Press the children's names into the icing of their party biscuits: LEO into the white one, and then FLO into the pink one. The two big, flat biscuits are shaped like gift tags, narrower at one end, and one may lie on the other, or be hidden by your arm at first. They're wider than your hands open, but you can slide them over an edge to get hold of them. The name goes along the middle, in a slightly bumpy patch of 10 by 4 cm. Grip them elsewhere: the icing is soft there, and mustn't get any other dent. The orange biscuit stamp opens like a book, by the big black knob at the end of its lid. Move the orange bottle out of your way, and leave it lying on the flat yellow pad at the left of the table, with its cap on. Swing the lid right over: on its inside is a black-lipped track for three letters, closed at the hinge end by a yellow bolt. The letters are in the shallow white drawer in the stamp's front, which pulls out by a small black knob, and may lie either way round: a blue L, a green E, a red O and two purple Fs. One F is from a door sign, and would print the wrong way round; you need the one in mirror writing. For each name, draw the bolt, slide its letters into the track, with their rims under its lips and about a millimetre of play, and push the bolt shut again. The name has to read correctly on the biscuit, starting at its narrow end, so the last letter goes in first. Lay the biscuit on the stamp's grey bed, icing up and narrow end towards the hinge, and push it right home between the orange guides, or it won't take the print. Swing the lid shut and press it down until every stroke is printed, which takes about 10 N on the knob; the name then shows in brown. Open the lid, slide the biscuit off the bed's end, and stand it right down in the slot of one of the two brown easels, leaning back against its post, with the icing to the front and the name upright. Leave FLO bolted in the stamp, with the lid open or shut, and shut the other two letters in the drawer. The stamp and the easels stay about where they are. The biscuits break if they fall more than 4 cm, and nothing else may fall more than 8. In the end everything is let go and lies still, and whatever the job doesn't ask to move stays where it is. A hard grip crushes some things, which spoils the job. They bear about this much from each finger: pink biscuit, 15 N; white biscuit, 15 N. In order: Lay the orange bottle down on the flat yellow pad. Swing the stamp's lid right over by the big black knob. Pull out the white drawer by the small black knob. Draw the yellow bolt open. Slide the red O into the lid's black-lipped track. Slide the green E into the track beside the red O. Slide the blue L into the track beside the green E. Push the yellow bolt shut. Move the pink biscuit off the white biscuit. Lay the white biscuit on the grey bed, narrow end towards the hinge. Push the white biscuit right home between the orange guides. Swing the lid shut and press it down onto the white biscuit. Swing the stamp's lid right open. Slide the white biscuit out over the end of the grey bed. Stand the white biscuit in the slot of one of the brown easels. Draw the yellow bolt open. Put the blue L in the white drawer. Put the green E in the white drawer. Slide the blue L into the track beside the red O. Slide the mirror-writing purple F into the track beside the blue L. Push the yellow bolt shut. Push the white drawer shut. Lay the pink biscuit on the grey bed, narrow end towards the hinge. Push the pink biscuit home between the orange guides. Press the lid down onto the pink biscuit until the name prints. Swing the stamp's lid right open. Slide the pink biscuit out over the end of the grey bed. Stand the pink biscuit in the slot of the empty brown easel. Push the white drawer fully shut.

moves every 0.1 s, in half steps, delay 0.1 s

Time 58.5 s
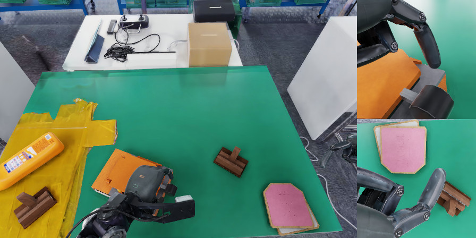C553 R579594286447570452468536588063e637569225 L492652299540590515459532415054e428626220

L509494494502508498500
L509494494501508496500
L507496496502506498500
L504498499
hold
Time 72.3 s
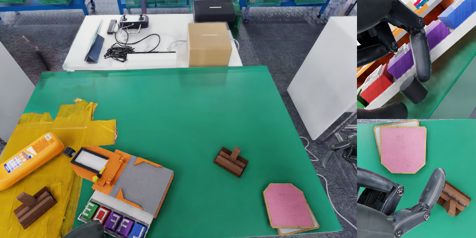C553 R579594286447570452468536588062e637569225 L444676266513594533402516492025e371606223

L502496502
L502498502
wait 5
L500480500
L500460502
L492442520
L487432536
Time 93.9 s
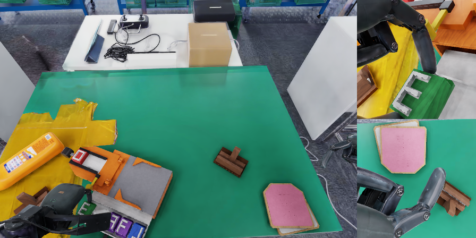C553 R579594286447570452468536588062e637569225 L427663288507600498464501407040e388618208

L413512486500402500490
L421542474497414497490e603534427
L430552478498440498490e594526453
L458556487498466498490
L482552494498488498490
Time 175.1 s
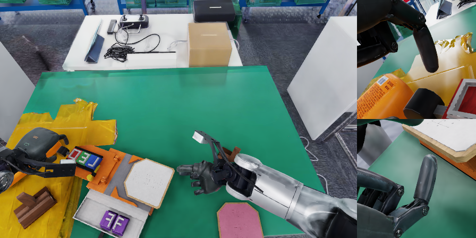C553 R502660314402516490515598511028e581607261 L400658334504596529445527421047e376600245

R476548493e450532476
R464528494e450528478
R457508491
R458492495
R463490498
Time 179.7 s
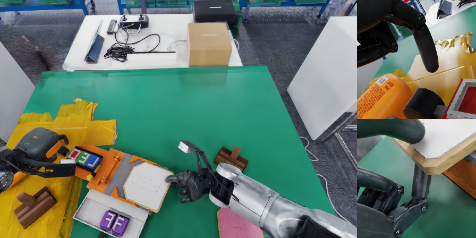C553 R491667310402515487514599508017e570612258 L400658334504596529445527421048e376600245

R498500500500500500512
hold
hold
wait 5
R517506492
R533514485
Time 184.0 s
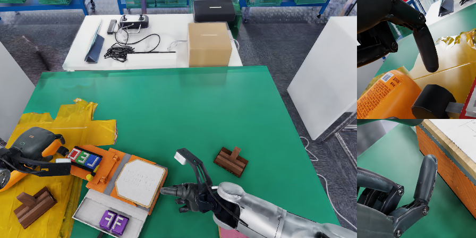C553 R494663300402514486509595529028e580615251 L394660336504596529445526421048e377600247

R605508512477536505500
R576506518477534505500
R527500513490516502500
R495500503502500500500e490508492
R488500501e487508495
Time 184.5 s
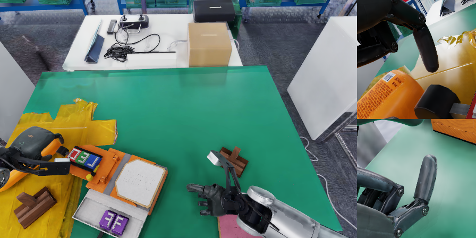C553 R509664302401511503512598515028e590616244 L394660336504596529445526421048e378600248

R494500499
hold
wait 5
L504510507
L507522513
L509536512
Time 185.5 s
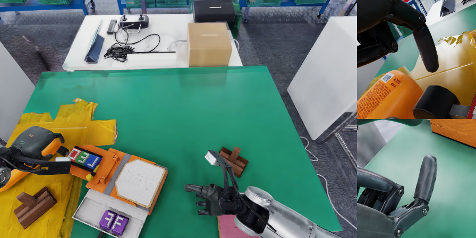C553 R508664302401510503511598515028e589617244 L395661337504595530445527421048e380600250

L506544509
L502532502
L499518496
L497506497
L500498498
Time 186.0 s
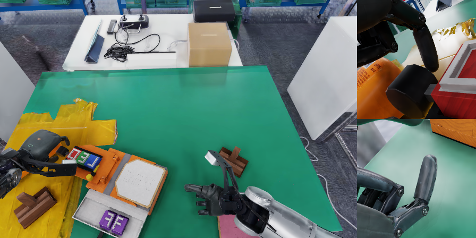C553 R508664302401510503511598515028e589617244 L396668338504595530445527421048e387602254

hold
L495502497
L497502497498498500492
L498502498498498500492
L498502498500500500484
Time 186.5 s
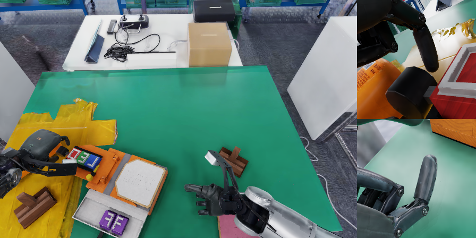C553 R508664302401510503511598515028e589617244 L396667338504596529445526421045e387602254

L500500500500500500484
L504500501500500500484
L502498502500500500484
L502498502500500500485
L502498500502500500492
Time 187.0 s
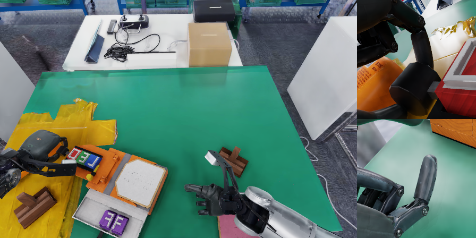C553 R508664302401510503511598515028e589617244 L395668338503596529445526420028e387602254

L502500500502500500492
L502500500500500500492
hold
hold
hold
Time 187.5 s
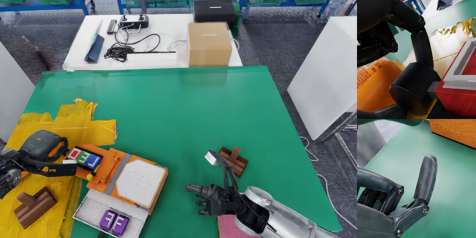C553 R508664302401510503511598515028e589617244 L395668338503596529445526420028e386602253

hold
L514504497500502500490
L529510492500506502490
L533510491
L528508490
L515504493
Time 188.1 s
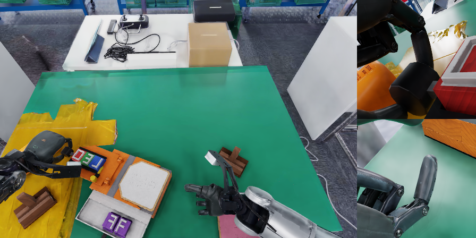C553 R508664302401510503511598515028e589617244 L400668337503595530444527422028e386603252

L503504495
L497504497
L497504497
L497504497
L497504497
L497504497
L498502498
L498502498
L498502498
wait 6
L502462498496500493490
L505422497495502487490
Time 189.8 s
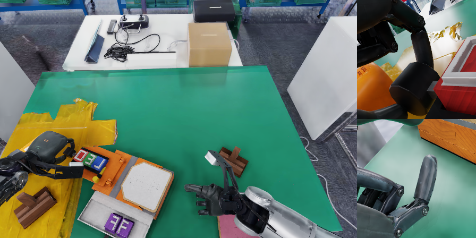C553 R508664302401510503511598515028e589617244 L401667335505596526444524421028e383602250

L521366502498502480490
L535336501496502474490
L556348492498502472490
L565370488498502474490
L578390481494500462490
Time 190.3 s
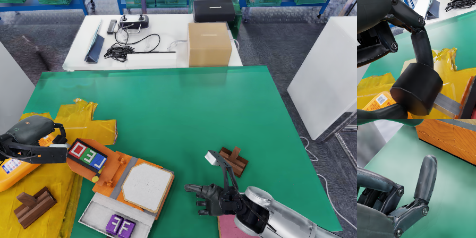C553 R508664302401510503511598515028e589617244 L409636332524595518449528419028e371595244

L587400475490500453490
L594416469489500457490
L600428468490502463490
L609444464492502463490
L612456459490500463490e538548494
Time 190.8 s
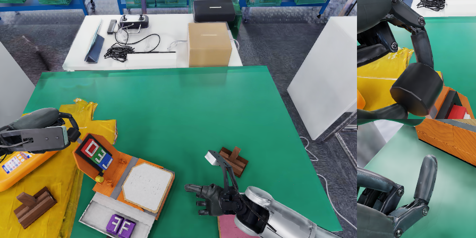C553 R508664302401510503511598515028e589617244 L433618323556583507461534414028e372598242

L615474457491500469490e548554494
L615486457492500473490
L613506457497500484490
L613518457
L608536458500500500490
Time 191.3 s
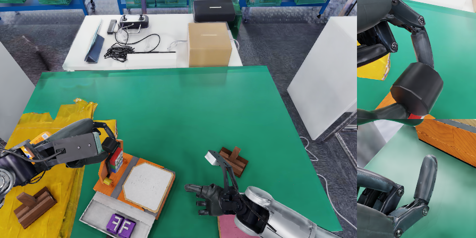C553 R508664302401510503511598515028e589617244 L462616312569572503466536413027e385609241

L600548460500500502490
L590564464503498505490
L583574468504498509490
L570586473507498521490
L561592479508498529490e568526483
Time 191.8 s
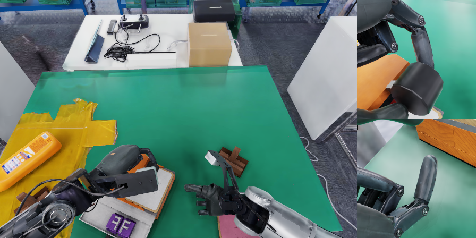C553 R508664302401510503511598515028e589617244 L485634302562578506462537415027e400618238

L544592484507496525490e561524479
L532588489506496517490
L520576496505498515490
L512566499505498513490
L505550503504498511490e530508487
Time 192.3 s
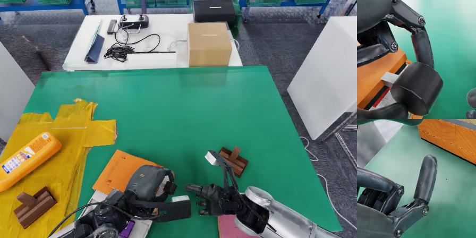C553 R508664302401510503511598515028e589617244 L494656299546588512456534417027e412622235

L501538504504496509490e526508486
L499522506
L497516507
L495516503
L500500500500500500490
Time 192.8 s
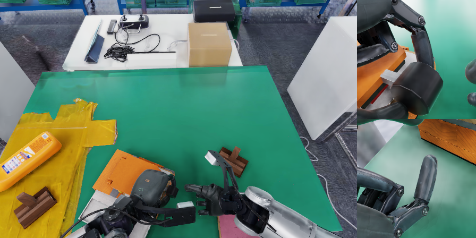C553 R508664302401510503511598515028e589617244 L495660299544589514455535418027e415623234

L500500500500500500490
L501498504
hold
hold
L499504504
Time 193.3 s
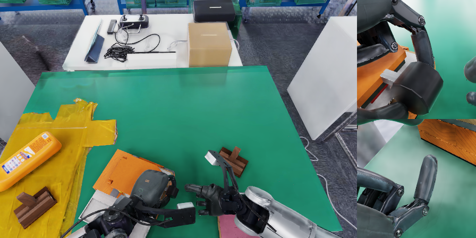C553 R508664302401510503511598515028e589617244 L494660299543589514454535418027e415623234

L497510507
L495510507
L491512506
L491514506
L489516506
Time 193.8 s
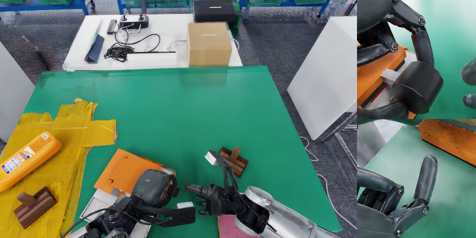C553 R508664302401510503511598515029e589617244 L495660299545588515454537419027e416623234

L489516504
L488516503
L488516501e504504489
L488514501e506504489
L488514501497496503490
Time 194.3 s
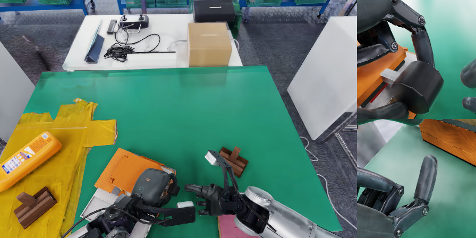C553 R508664302401510503511598515029e589617244 L495661300545588515454538420026e416623234

L488514501497496503490
L488514501497496503490
L488514501497496503490
L488514501497496503490
L488514501497496503490
L488514501497496503490
L488514501497496503490
L488514501497496503490
L488514501497496503490
L488514501497496503490
L488514501497496503490
L488514501497496503490
L488514501497496503490
L488514501497496503490
L483474508491496496490
L481432514487496488490
L468374532489496476490
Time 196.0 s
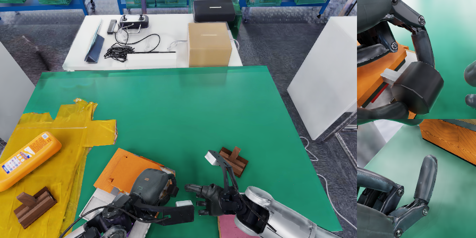C553 R508664302401510503511598515029e589617244 L493657299547588509455533417026e414623234

L460334541489496468490
L439348548495496468490
L426374545498496472490e467492507
L412398546499496478490e465490508
L404410549498496480490
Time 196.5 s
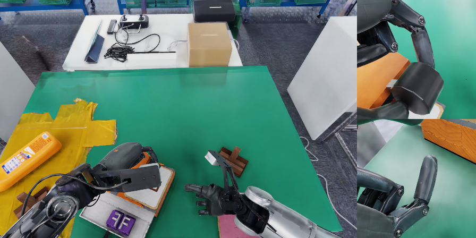C553 R508664302401510503511598515029e589617244 L478626307566575500463533413026e403619237

L395428553502496491490
L389442557506494501490
L384460560505494503490
L380474561504494501490
L377492557509494512490
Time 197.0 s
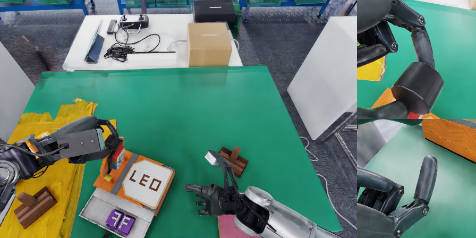C553 R508664302401510503511598515029e589617244 L451614319569573500464535414026e390612241

L379506555511494522490
L382526552515494532490
L388538549516494537490
L399554542517496541490
L406562539518498543490
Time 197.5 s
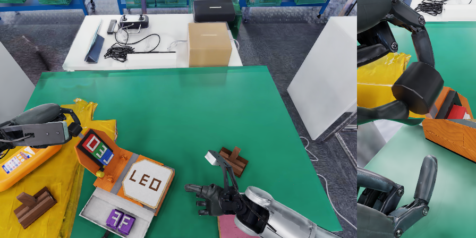C553 R508664302401510503511598515029e589617244 L422623331544589513456534417025e379603244

L417576532516498537490
L424584529515498533490
L439592521513498530490
L451594519512498528490
L468592515511498520490
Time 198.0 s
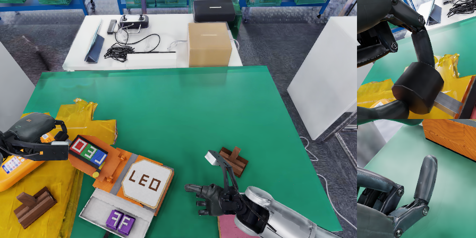C553 R508664302401510503511598515029e589617244 L403647337514596525446528421025e379602246

L480588511507498513490
L491572506506498507490
L497560505503498505490
L503546505503500503490
L505534505505500503490
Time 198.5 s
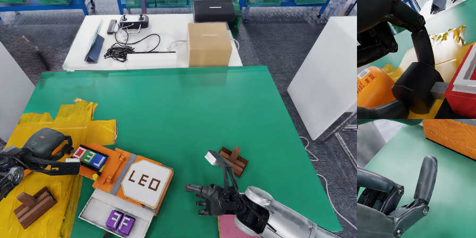C553 R508664302401510503511598515029e589617244 L400667337505596528444526421025e387605251

L505518505
L507510503
L509504502
L511500502
L508498500
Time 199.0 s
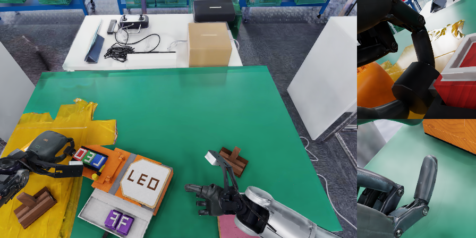C553 R508664302401510503511598515029e589617244 L400669338504595530444527422025e391605253

L508500500
L505504497
L503504497
L503504497498498500527
L503504497498498500527
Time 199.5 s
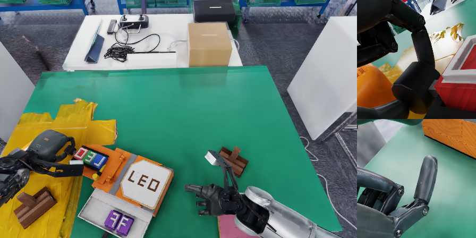C553 R508664302401510503511598515029e589617244 L401669338504595529444527421028e391605253

L504502499500500500516
L504492507
L503492505
L503494505
hold
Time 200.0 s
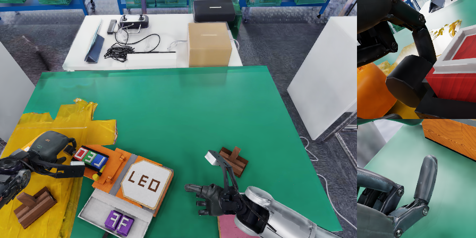C553 R508664302401510503511598515029e589617244 L401669338504596529444526421043e391606252

hold
hold
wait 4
L502478500
L502458500
L508436490
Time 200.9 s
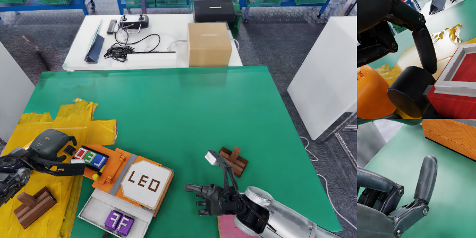C553 R508664302401510503511598515029e589617244 L402665338504595530444527421043e388606250

L521420483
L574424462484494493496
L619438444467486489500
L638472437469490488490
L633498443476490491491
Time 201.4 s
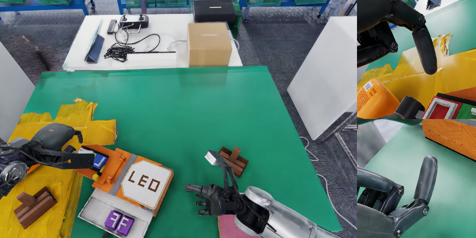C553 R508664302401510503511598515029e589617244 L423648329508599513453515413039e384608243

L625520442476490491490
L620524447477492491493
L602538453480492492491
L589546458484494493494
L553548470489496498500
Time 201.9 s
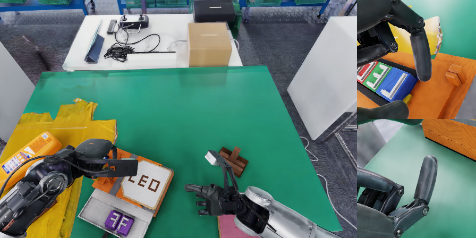C553 R508664302401510503511598515029e589617244 L451655317515599495461502408020e399616242

L525542484e537518484
L499520496e520512488
L489502498498502498500
L488498503
L492500502
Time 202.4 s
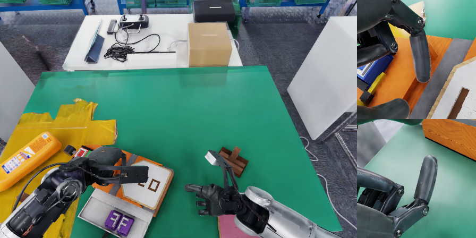C553 R508664302401510503511598515029e589617244 L453659315515599494461500408020e404619240

hold
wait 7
L490528494
L483554487500500502500
L487548486
L497524495
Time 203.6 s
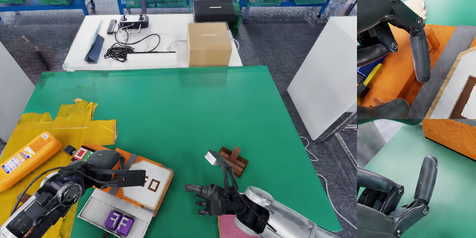C553 R508664302401510503511598515029e589617244 L451666314515599494460500408020e403619239

L498508500500498502500
L500506498
L500506498
L499506496
L499506496
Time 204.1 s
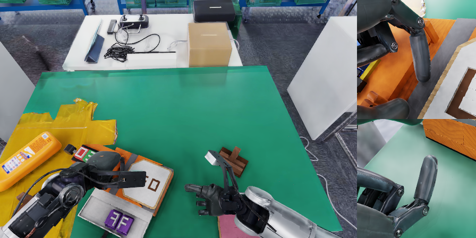C553 R508664302401510503511598515029e589617244 L451666314515599495461501408020e404619238

L499506496
L499506496
L499506496
L499506496
L499506496
L499506496
L499506496
L499506496
L499506496
L499506496
L501500496
L505492495
L516496490
L530502487
L533504485
L532502487
